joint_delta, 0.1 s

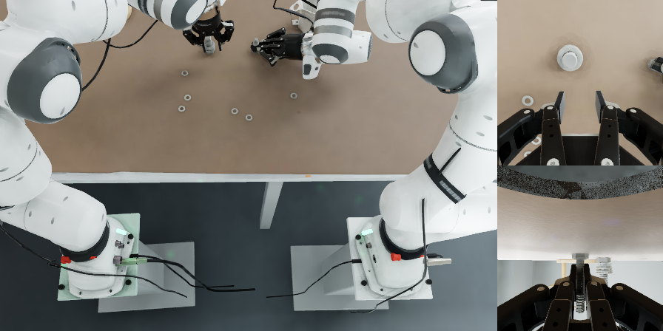R joints -1 25 25 -123 113 141 28, 559 -34 25, 34 85 -41, -93 37 -1, 10. L joints -24 10 -11 -118 3 134 -38, 515 93 76, 7 -5 -100, 8 -99 6, 41. Camera -219 6 985, 37 -2 -93, 0 -100 2

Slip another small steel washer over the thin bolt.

R503504500501494506502490 L521451509436481489545501
